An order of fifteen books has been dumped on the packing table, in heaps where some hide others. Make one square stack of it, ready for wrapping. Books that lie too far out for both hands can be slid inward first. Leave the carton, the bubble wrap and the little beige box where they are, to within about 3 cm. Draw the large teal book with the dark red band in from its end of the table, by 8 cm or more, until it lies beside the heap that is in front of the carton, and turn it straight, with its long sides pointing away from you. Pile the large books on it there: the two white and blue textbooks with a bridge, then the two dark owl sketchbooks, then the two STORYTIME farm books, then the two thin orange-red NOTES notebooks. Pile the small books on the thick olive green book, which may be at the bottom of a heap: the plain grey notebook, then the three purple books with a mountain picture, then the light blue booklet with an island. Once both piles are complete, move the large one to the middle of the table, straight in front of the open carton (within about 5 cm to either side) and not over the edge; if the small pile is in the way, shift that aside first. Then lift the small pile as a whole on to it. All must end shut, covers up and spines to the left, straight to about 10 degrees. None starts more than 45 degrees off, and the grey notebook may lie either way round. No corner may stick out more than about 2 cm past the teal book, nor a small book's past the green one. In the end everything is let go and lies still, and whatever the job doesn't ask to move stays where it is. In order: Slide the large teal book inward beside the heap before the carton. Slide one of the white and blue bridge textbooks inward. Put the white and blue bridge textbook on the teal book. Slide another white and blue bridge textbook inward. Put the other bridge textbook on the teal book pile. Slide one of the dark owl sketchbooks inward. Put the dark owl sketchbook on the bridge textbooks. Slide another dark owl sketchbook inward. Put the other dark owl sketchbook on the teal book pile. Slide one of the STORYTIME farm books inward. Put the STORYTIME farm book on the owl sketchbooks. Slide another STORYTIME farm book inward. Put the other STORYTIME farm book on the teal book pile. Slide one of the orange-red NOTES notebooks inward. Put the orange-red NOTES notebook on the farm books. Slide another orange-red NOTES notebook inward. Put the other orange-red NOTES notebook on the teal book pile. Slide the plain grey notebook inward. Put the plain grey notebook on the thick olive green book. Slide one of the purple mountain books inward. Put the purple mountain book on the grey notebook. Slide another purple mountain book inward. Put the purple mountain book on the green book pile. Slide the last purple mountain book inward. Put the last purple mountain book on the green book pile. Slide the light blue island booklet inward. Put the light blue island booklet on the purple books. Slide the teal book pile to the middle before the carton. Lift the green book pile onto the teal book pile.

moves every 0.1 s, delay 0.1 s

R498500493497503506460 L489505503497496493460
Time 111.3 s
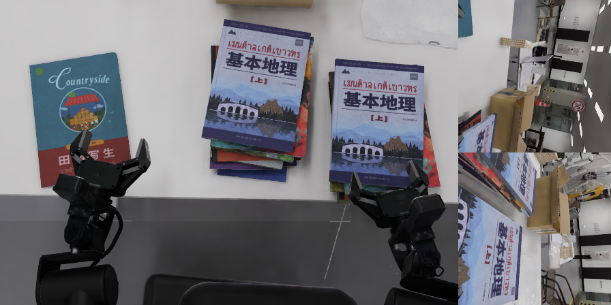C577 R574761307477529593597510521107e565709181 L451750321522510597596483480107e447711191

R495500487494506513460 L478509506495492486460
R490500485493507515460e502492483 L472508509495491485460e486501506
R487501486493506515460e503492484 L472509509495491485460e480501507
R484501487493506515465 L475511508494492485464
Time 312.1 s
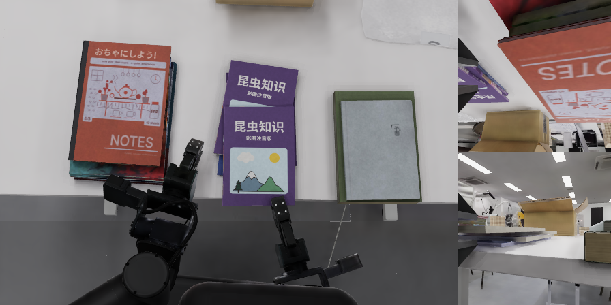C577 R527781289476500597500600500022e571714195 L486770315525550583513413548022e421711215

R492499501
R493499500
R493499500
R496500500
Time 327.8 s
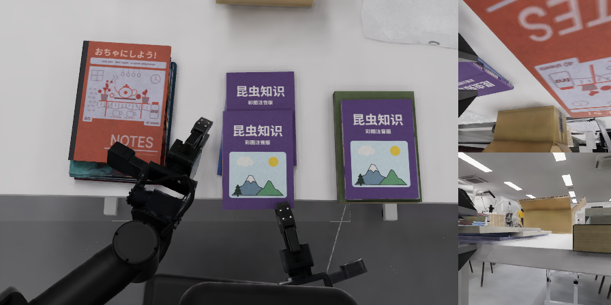C577 R529782287475500597501600500031e573714195 L490771325536549579520413545032e422711222

R490500501
R491500500
R491500500
R491500501e498502508
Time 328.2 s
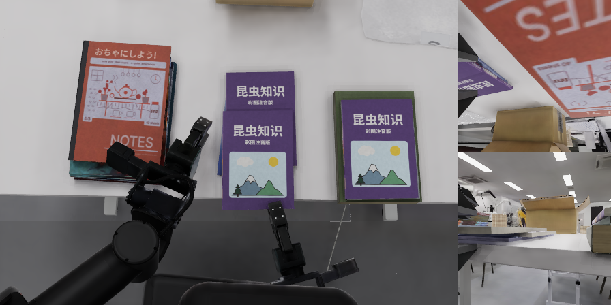C577 R525782287475500597501600500031e571714196 L490771325536549579520413545032e422711222

R491500501e499502509
R493499501
R497500500
hold
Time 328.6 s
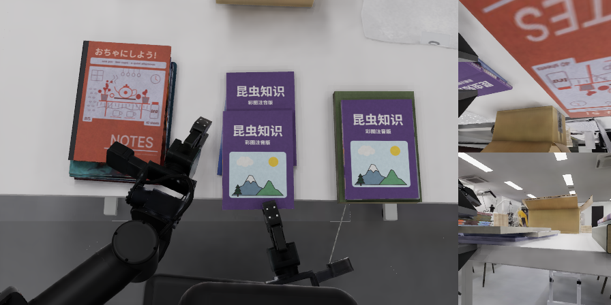C577 R523782287475500597501600500031e571714198 L490771325536549579520413545032e421711222

hold
R499500500500500501469
R499500500500500501469
R499500500500500500481
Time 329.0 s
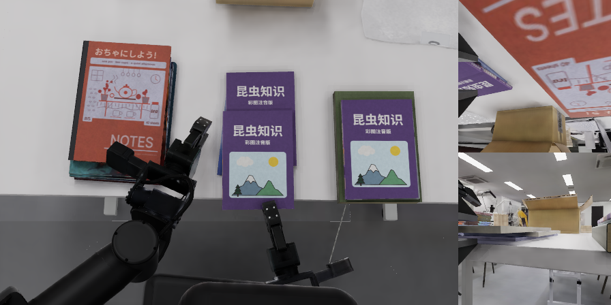C577 R523782287475500597500600500013e570714198 L490771325536549579520413545032e421711222

R499500500500500500494
R500500500500500500494
R500500500500500500494
R500499500
R500498500
R514493500
R528488500
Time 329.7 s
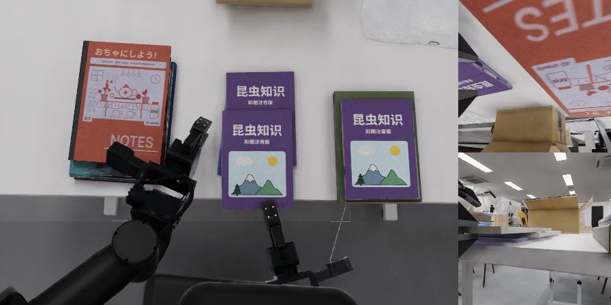C577 R523781288475500597500600500007e572714198 L490771325536549579520413545032e421711222

R536487500
R534487500
R534487500
R534487500
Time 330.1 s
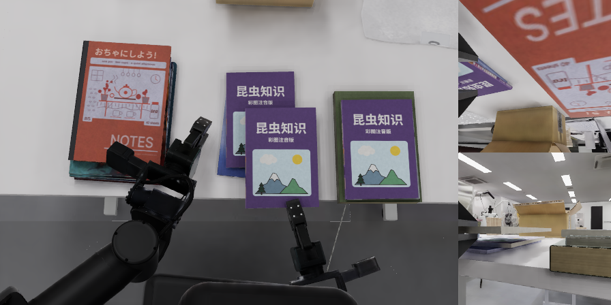C577 R536777287475500597500600500007e584711194 L490771325536549579520413545032e421711222

R535488500
R535488501
R534489501
R534490500
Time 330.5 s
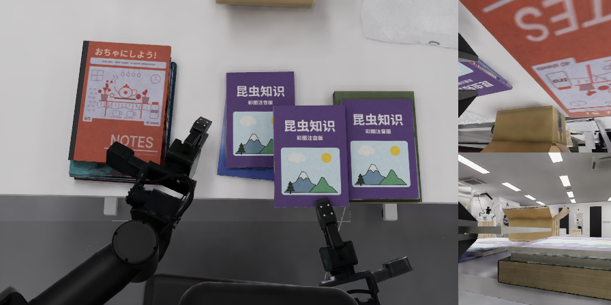C577 R548773287475500597500600500007e594707191 L490771325536549579520413545032e421711222

R535491500
R536491501
R536494501
R536496500
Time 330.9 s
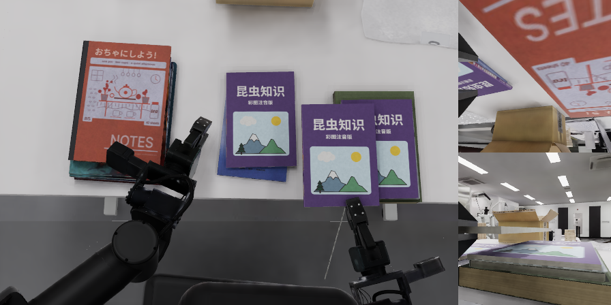C577 R564769287475500597500600499007e604701190 L490771325536549579520413545032e421711222

R535498500
R522499500e506495497
R517504500e500499498
R517508499
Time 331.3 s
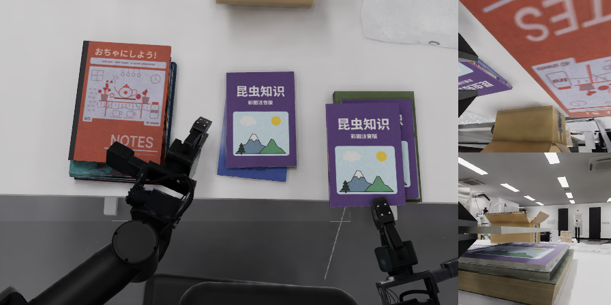C577 R575769287475500597500600500007e608698191 L490771325536549579520413545032e421711222

R518508500
R515504502
R512503502
R510502501
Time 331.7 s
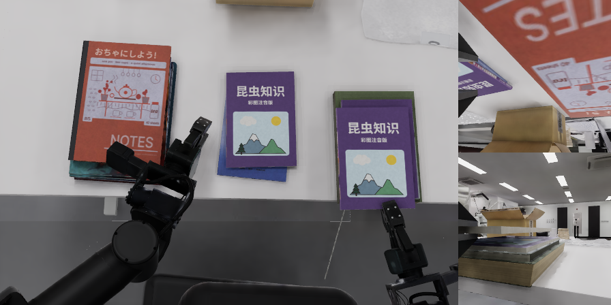C577 R581772286475501597500600499007e608698192 L490771325536549579520413545032e421711222

R509502501
R507501502
R504502502
R501504501
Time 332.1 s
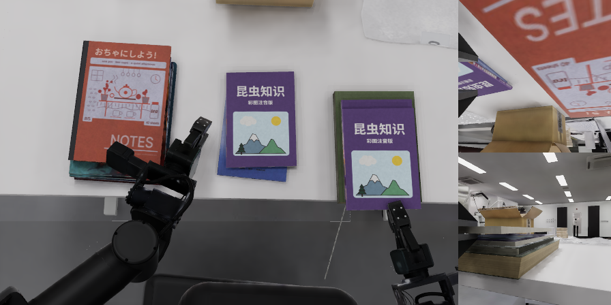C577 R584774286475501597500600499007e608698193 L490771325536549579520413545032e421711222

R499505501
R499502501
hold
hold
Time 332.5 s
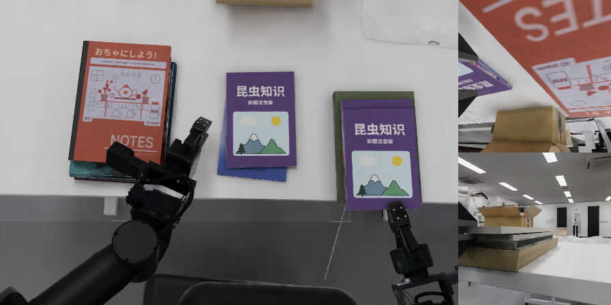C577 R585776286475501597500600499007e607699194 L490771325536549579520413545032e421711222

hold
R500499493501499500525
R500499486501499500525
R499499474496504499519
R497497466493509499505
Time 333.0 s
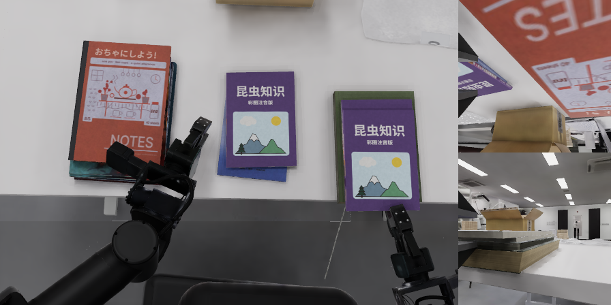C577 R585775283476500597501600500028e608699192 L490771325536549579520413545032e421711222

R495496467493508500500
R495496485493508500500
R495495502493509499500
R493493507493510500500
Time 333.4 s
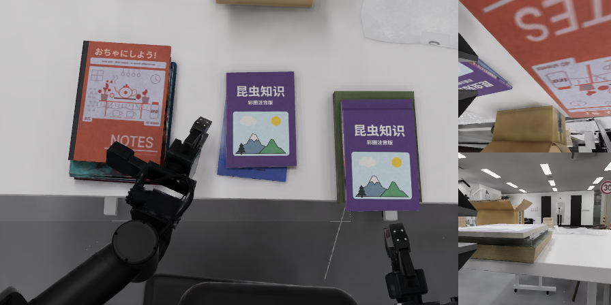C577 R583774275487509599502600491031e608694183 L490771325536549579520413545032e421711222

R492493507493510500500
R494495512496506500500
R496497517e492507501
R500499513e494505501
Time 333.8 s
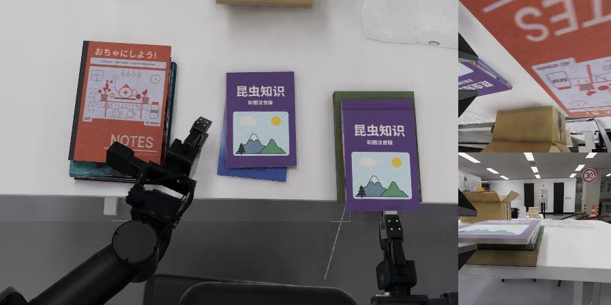C577 R580772280499518598501598482031e606695180 L490771325536549579520413545032e421711222

R501500511
R500501511
R500500512
R500500509
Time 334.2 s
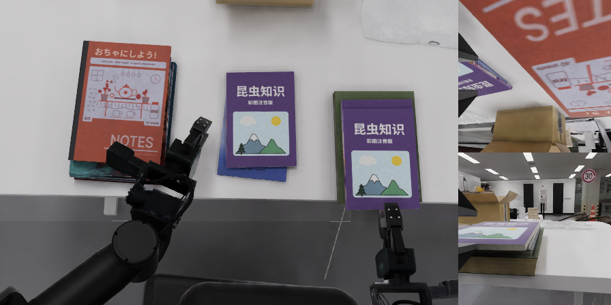C577 R581771285499517598501598483031e604697182 L490771325536549579520413545032e421711222

R500500508
R499501508
R499501507
R499500507
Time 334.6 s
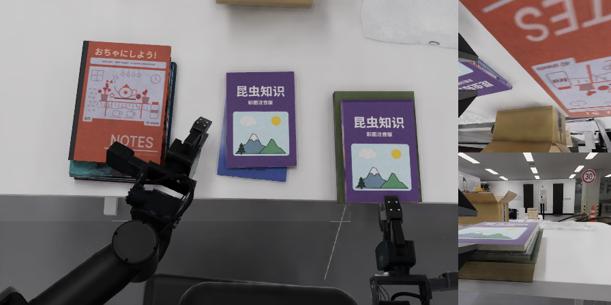C577 R581771288499517599501599483031e604698184 L490771325536549579520413545032e421711222

R500500505
hold
hold
hold
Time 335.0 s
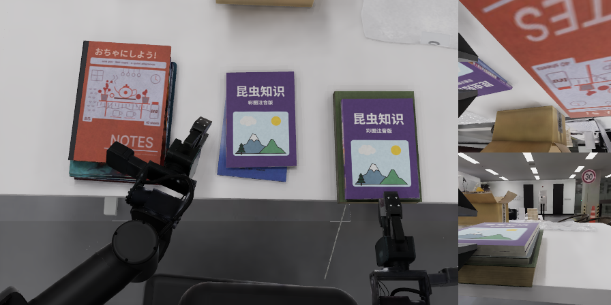C577 R581771290499517599501599483031e604698184 L490771325536549579520413545032e422711222

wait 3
R500499487 L503502497500499500500
R501498475 L505503495500497500500
R491492488497498500500 L508504493499497500500
R480485508494496499500 L508504492499497500500
R477479517495495499500 L506504494
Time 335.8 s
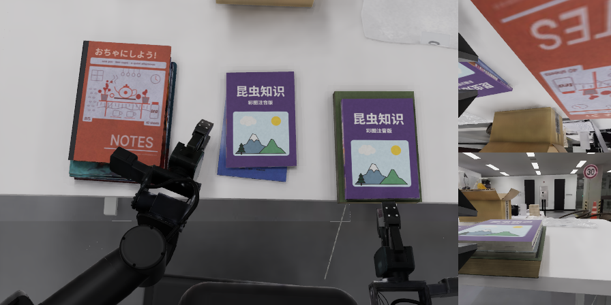C577 R578770286498521598501598479031e605696182 L491772324532550581518413546032e424712220

R475486519496495499500 L506504494500498500500
R473492522495495499500 L505503495500497500500
R471493523495495500500 L507503493
R471494524496495500500e490512512 L506504494500498500500
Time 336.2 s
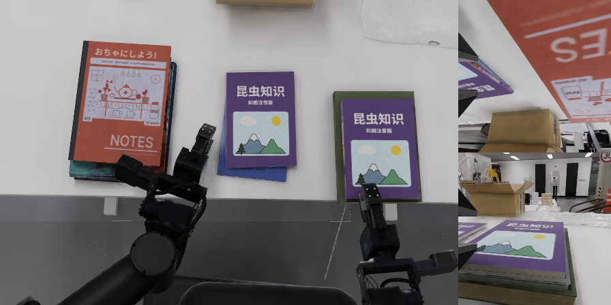C577 R568766294491530595505595470031e606697186 L492773322529550582517413547032e427713219

R471499524495495499500e487514513 L505504494500497500500
R472501524495496499500 L507503494
R473503524495496499500 L507503494500498499500
R473506524495495500500 L506503495500497500500
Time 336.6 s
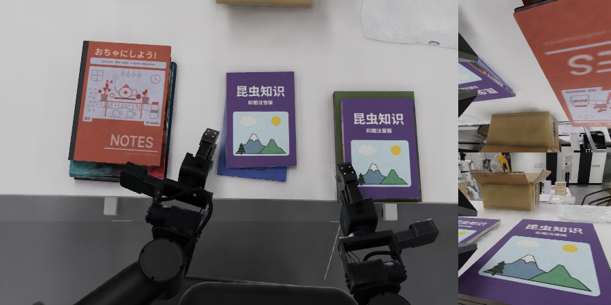C577 R557767303485539591508592462031e602702192 L494774320526550583515413547032e430714217

R476506522496496500500 L507504494
R485503515498498499500 L505503496500499500500
R487506511498498500500 L503502496
R489510510497497500500 L504501496500499500500
